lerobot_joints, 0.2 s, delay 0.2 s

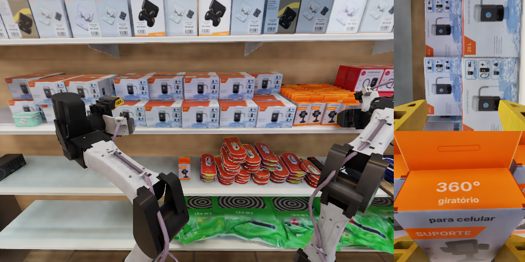R joints -53 92 113 -50 -49 -23, 337 -475 338, 95 -1 -32, -1 -100 -1, 49. L joints 56 62 73 1 80 78, 263 325 382, 91 -41 3, 3 -1 -100, 62. Camera -318 74 568, 92 1 -39, 1 -100 0
{"right_j1.pos": -53.3, "right_j2.pos": 92.4, "right_j3.pos": 112.7, "right_j4.pos": -50.1, "right_j5.pos": -49.0, "right_j6.pos": -22.5, "right_grip.pos": 52, "left_j1.pos": 55.8, "left_j2.pos": 62.0, "left_j3.pos": 73.3, "left_j4.pos": 0.6, "left_j5.pos": 80.4, "left_j6.pos": 78.4, "left_grip.pos": 66}

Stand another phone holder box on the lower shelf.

{"right_j1.pos": -60.5, "right_j2.pos": 91.0, "right_j3.pos": 117.4, "right_j4.pos": -61.1, "right_j5.pos": -55.2, "right_j6.pos": -28.8, "right_grip.pos": 40, "left_j1.pos": 55.8, "left_j2.pos": 62.0, "left_j3.pos": 73.3, "left_j4.pos": 0.6, "left_j5.pos": 80.4, "left_j6.pos": 78.4, "left_grip.pos": 65}
